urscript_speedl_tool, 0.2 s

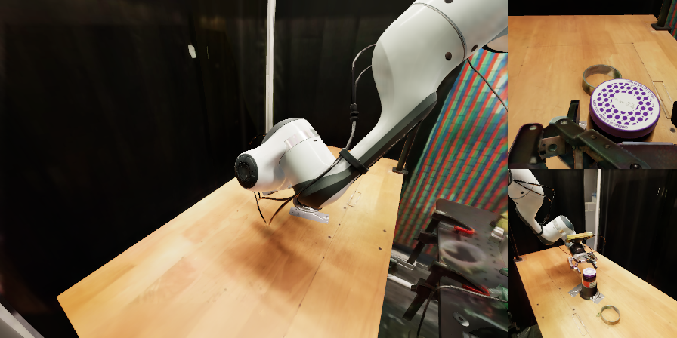R 186 341 584, 59 41 69, 76 -1 -65, 89. Camera 472, 0 49 87, 100 1 0

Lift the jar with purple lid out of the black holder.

speedl(in_tool([-0.054, -0.001, 0.041, 0.00, 0.00, 0.00]), a=5)
rq_move(0)
